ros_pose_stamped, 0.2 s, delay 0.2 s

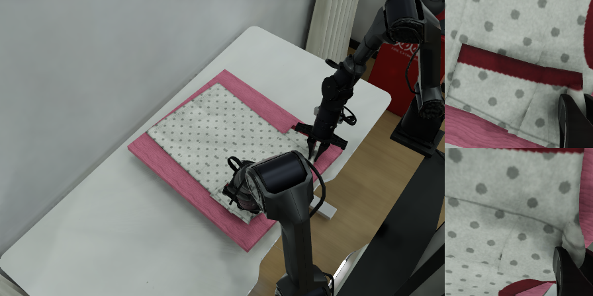R 186 -111 112, -6 34 -94, -99 -16 1, 12. L 235 122 112, 2 -26 -96, -97 -24 4, 11. Camera -43 617 1222, 34 -44 -83, -80 -60 -1
right_pose: {position: {x: 0.1865, y: -0.1113, z: 0.1123}, orientation: {x: -0.749, y: 0.640, z: 0.134, w: 0.110}}
right_gripper: {position: 0.0117}
left_pose: {position: {x: 0.2354, y: 0.1221, z: 0.1123}, orientation: {x: 0.782, y: -0.609, z: 0.090, w: 0.098}}
left_gripper: {position: 0.0114}

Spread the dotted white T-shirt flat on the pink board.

right_pose: {position: {x: 0.1820, y: -0.1108, z: 0.1136}, orientation: {x: -0.751, y: 0.638, z: 0.131, w: 0.109}}
right_gripper: {position: 0.0321}
left_pose: {position: {x: 0.2305, y: 0.1224, z: 0.1136}, orientation: {x: 0.783, y: -0.607, z: 0.089, w: 0.099}}
left_gripper: {position: 0.0321}
